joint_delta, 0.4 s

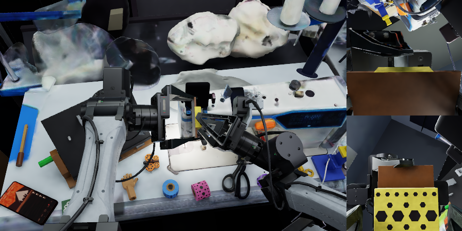R joints 24 61 19 60 -33 77, 256 2 294, 52 82 26, 46 -1 -89, 82. L joints -6 79 72 -54 73 -91, 261 20 297, 3 -97 -25, 89 -9 46, 89. Camera -95 109 820, 58 -7 -81, -13 -99 0

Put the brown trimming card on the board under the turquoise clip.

R500497500499500500460 L500500501500500500487
